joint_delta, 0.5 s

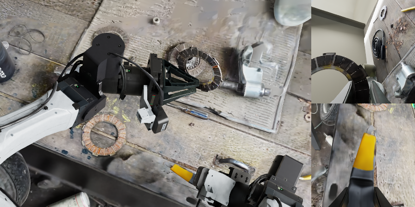R joints -7 84 41 -43 -49 -103, 237 -131 84, 13 75 -65, 97 3 22, 25. L joints -20 92 55 21 48 87, 371 -36 252, 35 -92 -17, -28 7 -96, 19. Camera 20 -105 1051, 34 14 -93, 38 -93 0

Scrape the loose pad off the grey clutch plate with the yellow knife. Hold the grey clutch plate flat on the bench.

R472624744251625490483 L478471611767521627486
